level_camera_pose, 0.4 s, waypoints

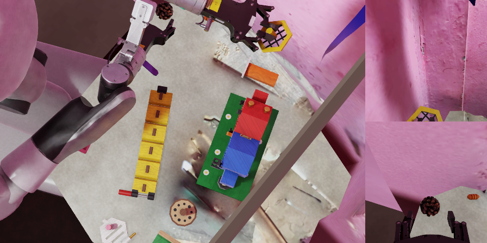R -62 1283 476, 33 53 78, 92 1 -40, 61. L 165 1027 357, 91 22 -36, -37 2 -93, 13. Camera 1343, 0 98 18, 100 0 0
R484821369533553578592501460061 L541757339591522464463502407013

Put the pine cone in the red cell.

R488829376533554578592500460061 L541756339591522464463502407000
